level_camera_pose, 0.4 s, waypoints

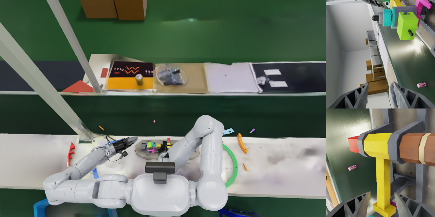R -38 1204 457, -16 72 67, -14 66 -74, 26. L -200 1158 505, 85 14 51, -17 99 1, 28. Camera 1317, -2 85 53, 100 2 0
R490801364484572567486566426026 L450790376585514551483599501028

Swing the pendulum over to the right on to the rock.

R489806369483572568487566426025 L450789376585514551483599501027
